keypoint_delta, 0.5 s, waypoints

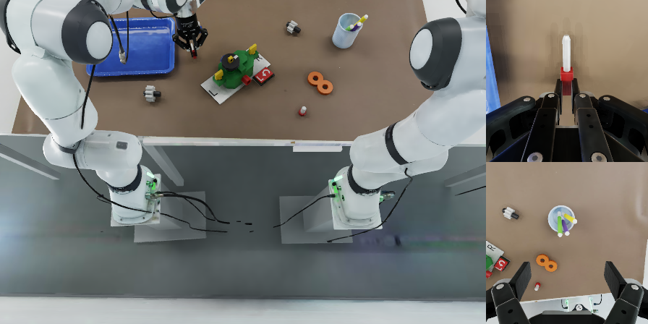R 432 636 832, 0 100 0, 99 0 -15, 88. L -177 967 757, 6 97 -25, 97 1 24, 12. Camera 1001, 1 95 31, 100 -1 0

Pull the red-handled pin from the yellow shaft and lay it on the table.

R500500500496500501505500499 L500516497488499497512499503
